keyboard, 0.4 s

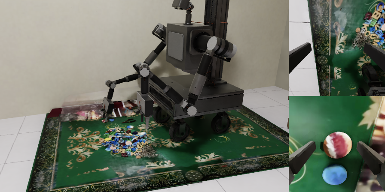R -332 916 1959, -26 96 -9, -40 -2 91, 64. L 1 628 1284, 0 100 2, -30 -2 95, 82. Camera 945, 0 34 94, 100 0 0

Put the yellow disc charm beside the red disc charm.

R> d15 r27 s67 k2 q5 x6
